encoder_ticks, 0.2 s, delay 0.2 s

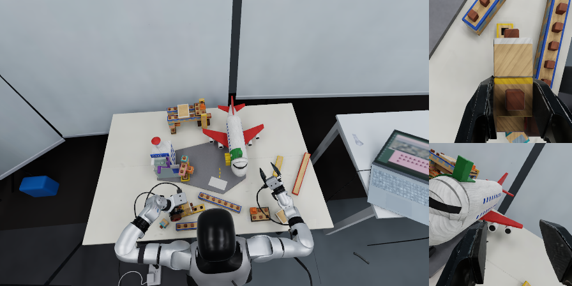R joints -5 -68 12 4 38 -30 0, 348 -257 191, 95 31 10, 22 -85 48, 52. L joints -47 99 -39 -30 -50 35 -51, 220 154 115, 10 -50 -86, -98 -20 1, 31. Camera -83 6 1153, 52 -3 -85, -9 -100 -2
1995,1270,2184,2088,2485,1701,2049,52,1514,3170,1607,1706,1474,2449,1473,31

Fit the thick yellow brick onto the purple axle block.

2026,1201,2135,1999,2697,1879,1963,51,1514,3170,1607,1706,1474,2449,1473,19
